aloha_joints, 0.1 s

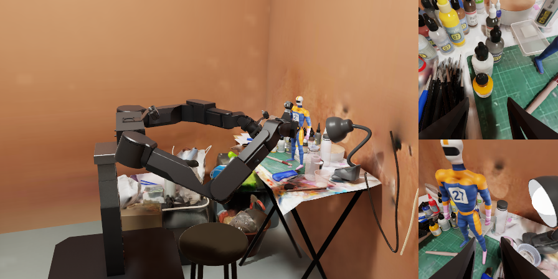R joints -68 24 23 -71 -54 17 55, 779 -169 218, 78 58 -23, 60 -80 1, 30. L joints 86 -25 -84 85 81 52 -45, 756 102 70, 77 -10 -64, -13 -99 0, 47. Torso joints 221. Base. Camera 87 -1721 771, 19 92 -34, 98 -21 0
[1.497, -0.433, -1.471, 1.488, 1.413, 0.914, -0.794, 0.47, -1.182, 0.417, 0.400, -1.237, -0.944, 0.291, 0.954, 0.30, 0.221, 0.000, 0.000, 0.000]

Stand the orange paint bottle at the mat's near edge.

[1.466, -0.399, -1.471, 1.396, 1.413, 0.851, -0.759, 0.48, -1.182, 0.417, 0.400, -1.237, -0.944, 0.291, 0.954, 0.32, 0.221, 0.000, 0.000, 0.000]
